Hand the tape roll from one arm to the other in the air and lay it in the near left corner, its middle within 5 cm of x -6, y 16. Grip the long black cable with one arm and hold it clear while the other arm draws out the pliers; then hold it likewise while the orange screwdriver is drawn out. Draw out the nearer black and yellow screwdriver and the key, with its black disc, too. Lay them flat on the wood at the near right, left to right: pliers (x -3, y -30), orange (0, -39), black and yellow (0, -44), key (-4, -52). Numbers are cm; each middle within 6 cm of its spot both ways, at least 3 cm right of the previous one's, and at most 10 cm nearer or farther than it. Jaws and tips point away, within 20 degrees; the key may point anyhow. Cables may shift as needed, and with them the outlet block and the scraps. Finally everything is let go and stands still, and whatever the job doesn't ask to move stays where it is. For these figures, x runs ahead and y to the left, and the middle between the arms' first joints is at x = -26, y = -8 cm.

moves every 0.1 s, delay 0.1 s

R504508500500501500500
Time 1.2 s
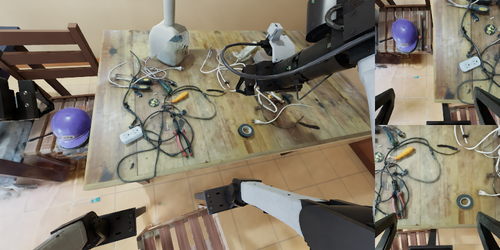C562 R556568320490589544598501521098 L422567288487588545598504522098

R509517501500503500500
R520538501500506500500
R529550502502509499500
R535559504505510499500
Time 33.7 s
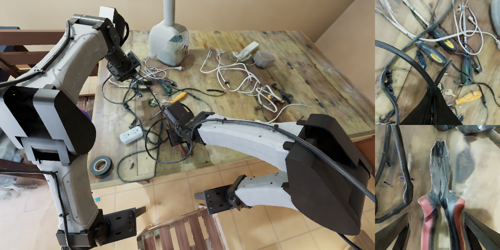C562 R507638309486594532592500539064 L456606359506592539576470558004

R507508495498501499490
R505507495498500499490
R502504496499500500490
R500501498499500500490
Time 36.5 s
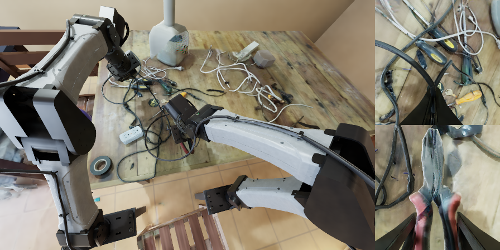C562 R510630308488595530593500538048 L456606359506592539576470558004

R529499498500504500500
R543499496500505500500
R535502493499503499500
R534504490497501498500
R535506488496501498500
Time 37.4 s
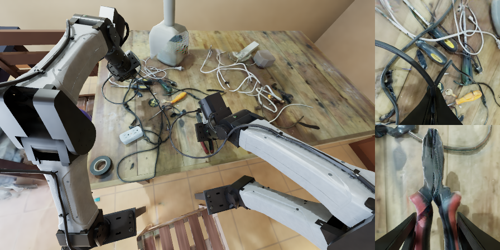C562 R532626310492593536597499524048 L456607359506592539576470558004

R538510485495501500500
R532517485495500499500
R519523486495497500500
R509526487494496500500
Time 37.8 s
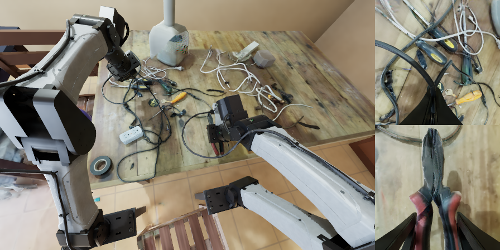C562 R544627308496593536598498518048 L456607359506592539576470558004

R502524491496496502500
R498520497498496502500
R496520498499497503500
R495519497498497502500
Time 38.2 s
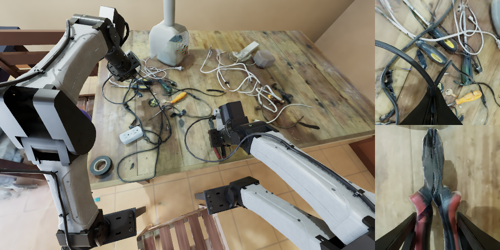C562 R546632306496594534598497520048 L456607359506592539576470558004

R496518496498498502500
R496517496497498502500
R496517496497498502500
R496518495497498502500
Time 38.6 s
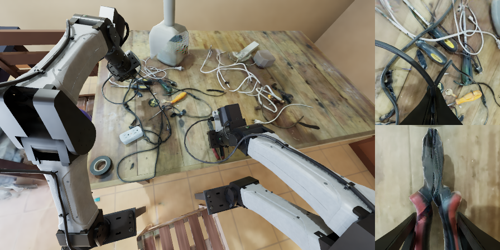C562 R546635307495594534598498520048 L456607359506592539576470558004

R497515494497498502517
R497512494497498502517
R497511493497498502512
R499512489495498501500
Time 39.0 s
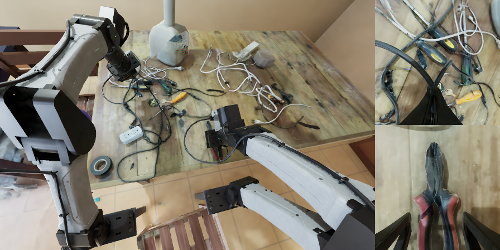C562 R545636309494593537598498520064 L456607359506592539576470558004

R499514486493498501500
R500514485492498501500
R500514485493498500500
R501511488494498500500
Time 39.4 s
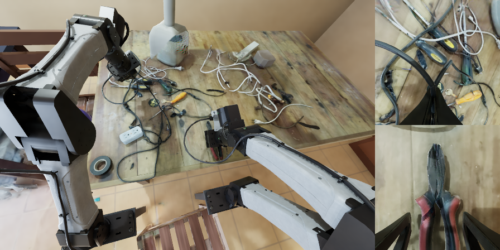C562 R545637308493593536598499521064 L456607359506592539576470558004

R500507491496499500500
R500503495
R500501497
R501501498
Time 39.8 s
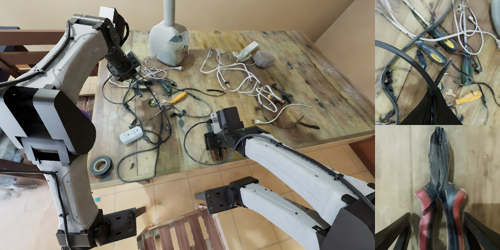C562 R545639306492594533598500522064 L456606359506592539576470558004

hold
hold
hold
R500493500
R500486500
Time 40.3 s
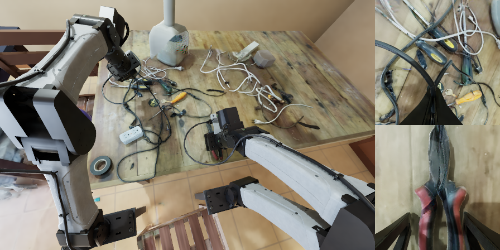C562 R545639305493595532598500522064 L456606359506592539576470558004

R500465501
R499443505
R495436513504495500500
R493443512502490499500
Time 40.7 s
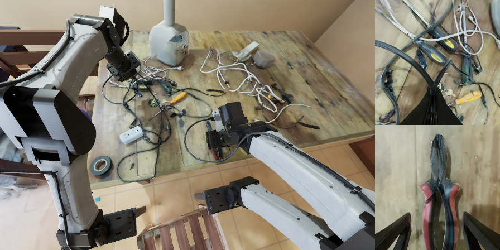C562 R545630306492594532597500522064 L456606359506592539576470558004

R487470515499477497500
R481489522499467496500
R475500531501459496500
R471499539504455497500
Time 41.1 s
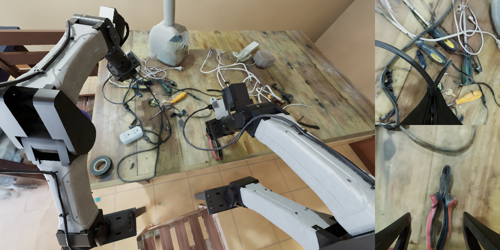C562 R541621312489595529591498542064 L456606359506592539576470558004

R467493547508452499500
R466491551510451501500
R466492550510450501496
R467494547509450501500
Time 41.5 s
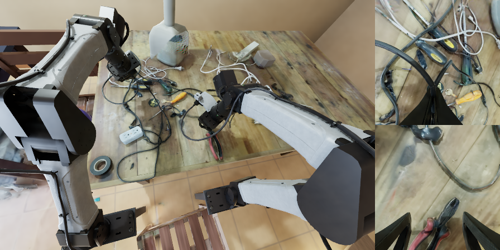C562 R532623323480596521564497577063 L456606359506592539576470558004

R466495545509450501500
R467496542507450500500
R468497539506450500500
R468498536505450499500
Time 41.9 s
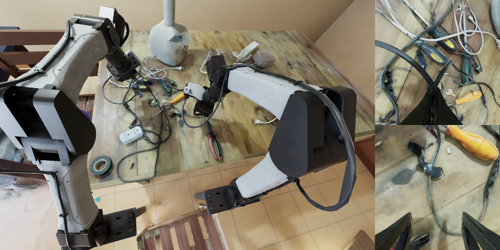C562 R523624339472595516522491597061 L456606359506592539576470558004

R469500532504450499495
R468501529502450498495
R470502523501452498500
R473503518500455498500
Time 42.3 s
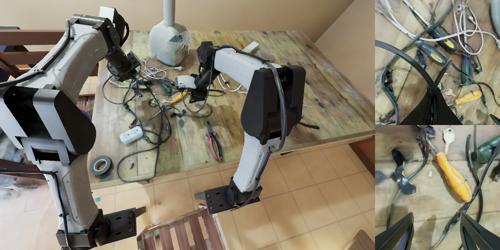C562 R514625355469595508477484596057 L456606359506592539576470558004

R479503508498462498500
R483503503496468498500
R487502495495476498500
R490502490494482498500
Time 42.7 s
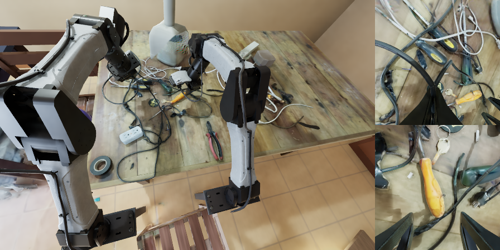C562 R508626364470595502445481581057 L456606359506592539576470558004

R495502485494488499500
R496501486494493499500
R497501487495496500500
R496501490496497500500
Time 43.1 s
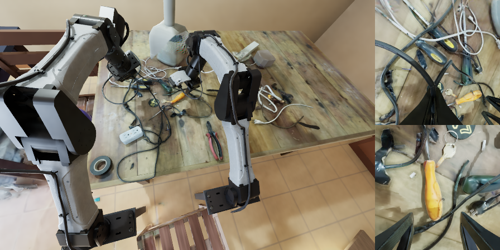C562 R507626363471596497436483575057 L456606359506592539576470558004

R495502491496498500500
R495502492496498500500
R495501493497499501500
R496501496
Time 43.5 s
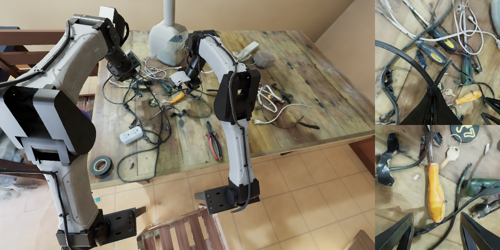C562 R506626361472596494435485574057 L456606359506592539576470558004

R499501497
R500501498
R501501498
hold
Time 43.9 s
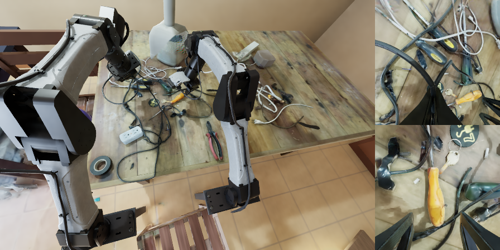C562 R506626361471595493434485574057 L456606359506592539576470558004

hold
R500498501
R500497502
R500497502
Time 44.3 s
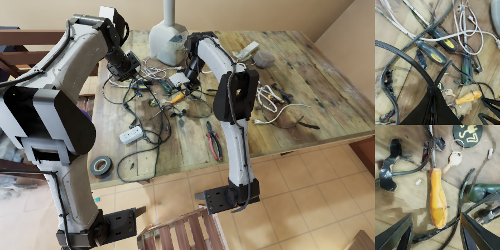C562 R506627360471595492434486574057 L456606359506592539576470558004

R500497502
R500497502
R498512503503501497495
R496527504506501494495
R496525505506501494490
R495516509508501496491
R495507516509502498494
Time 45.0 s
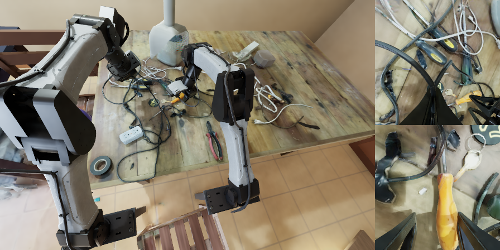C562 R505637358475596490433490573048 L456606359506592539576470558004

R499506512507503498500
R500503510505502498500
R500501507504502499500
R500498506504502499500
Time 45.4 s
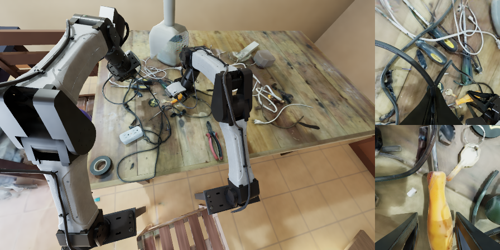C562 R504639359475597494433488574046 L456606359506592539576470558004

R500498506504502499495
R500499506503501499495
R500498506503501498490
R500498505503501498490
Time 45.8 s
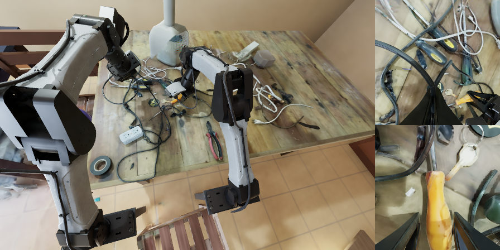C562 R504640360475597495434487574040 L456606359506592539576470558004

R500498504502501498490
R500498503502501499490
R500498502501501500490
R501498501501500500490
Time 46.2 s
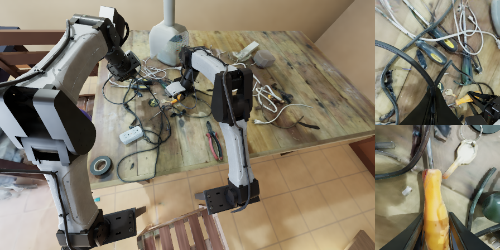C562 R504640361476597497434486574030 L456606359506592539576470558004

R501498501501500500495
R501498501501500500495
R501489501501500500495
R501479501501500500505
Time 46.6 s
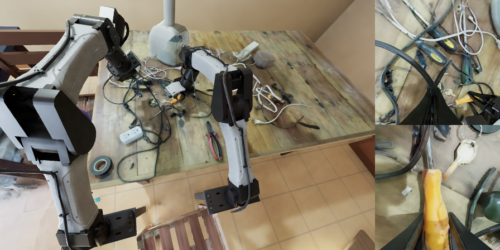C562 R504640361476597497434486574029 L456606359506592539576470558004

R501470501
R500462500
R500471497
R501483493
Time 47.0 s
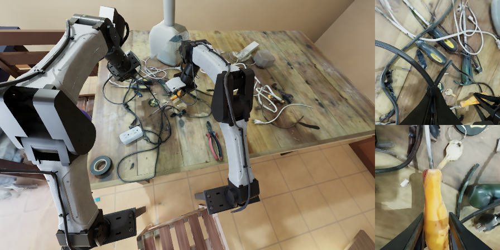C562 R504633363476597500434484574029 L456606359506592539576470558004

R502492492496500500500
R501494493497500500500
R500494496
R500495497
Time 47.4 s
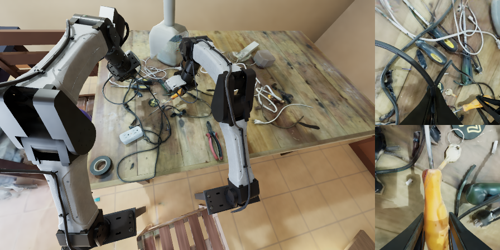C562 R504631362477597498434486574029 L456606359506592539576470558004

R499495498
R499497498
R499499498
hold
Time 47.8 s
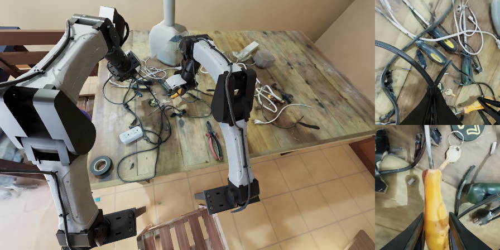C562 R504630361477597498434486574029 L456606359506592539576470558004

hold
R510499510501501499500
R520498521503503498500
R529498531505504496500
R530509527502503495500
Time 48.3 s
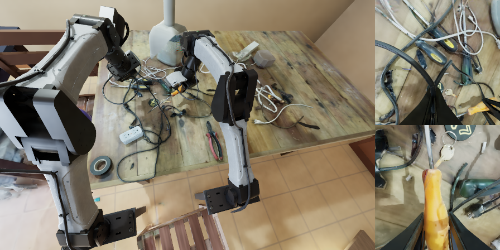C562 R505625365476597502435482574029 L456606359506592539576470558004

R538520521499504493500
R541523516497505492500
R541518515498505493500
R545512510498508496500
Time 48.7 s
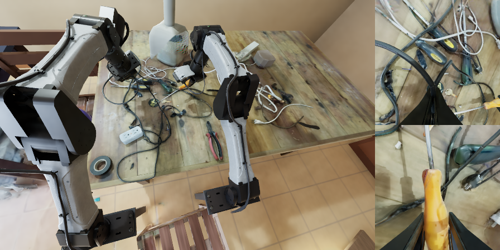C562 R514624373478597507440481578029 L456606359506592539576470558004

R549510500496511498500
R548509493495512499500
R545493496500514502500
R541482498504516503500
